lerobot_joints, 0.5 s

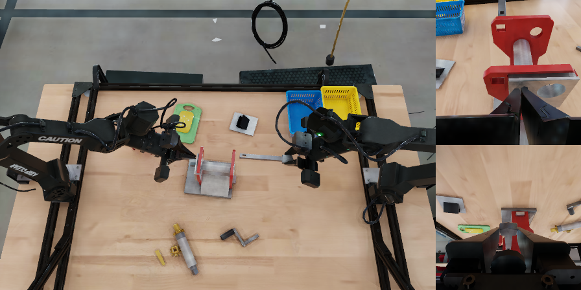R joints -17 62 39 -30 -8 -9, 63 -178 137, 5 61 -79, -100 9 0, 24. L joints 22 81 35 10 23 17, 71 84 129, -9 -84 -53, -99 12 -1, 0. Camera -297 2 1028, 41 1 -91, 1 -100 -1
{"right_j1.pos": -17.0, "right_j2.pos": 61.5, "right_j3.pos": 39.4, "right_j4.pos": -30.2, "right_j5.pos": -8.0, "right_j6.pos": -9.0, "right_grip.pos": 30, "left_j1.pos": 21.7, "left_j2.pos": 80.6, "left_j3.pos": 35.2, "left_j4.pos": 10.2, "left_j5.pos": 23.3, "left_j6.pos": 16.7, "left_grip.pos": 0}

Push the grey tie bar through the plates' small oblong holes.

{"right_j1.pos": -16.2, "right_j2.pos": 63.1, "right_j3.pos": 40.2, "right_j4.pos": -29.2, "right_j5.pos": -7.2, "right_j6.pos": -8.1, "right_grip.pos": 0, "left_j1.pos": 21.7, "left_j2.pos": 80.6, "left_j3.pos": 35.2, "left_j4.pos": 10.2, "left_j5.pos": 23.3, "left_j6.pos": 16.7, "left_grip.pos": 0}
